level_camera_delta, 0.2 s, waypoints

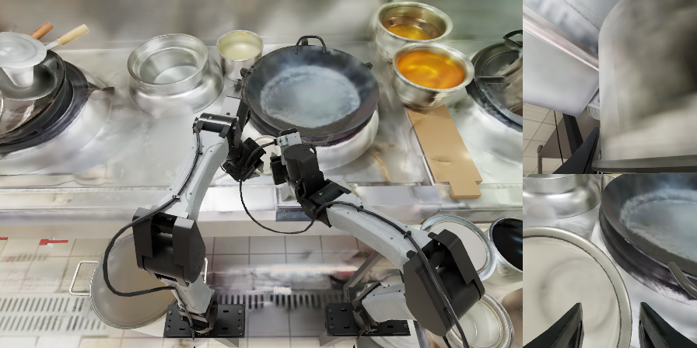R 38 640 494, -27 40 88, 95 -4 31, 43. L -27 657 449, 38 91 18, 70 -41 59, 12. Camera 859, -2 83 56, 100 3 0

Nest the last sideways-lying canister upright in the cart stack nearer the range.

R499489511502500501501 L500501501500500500488
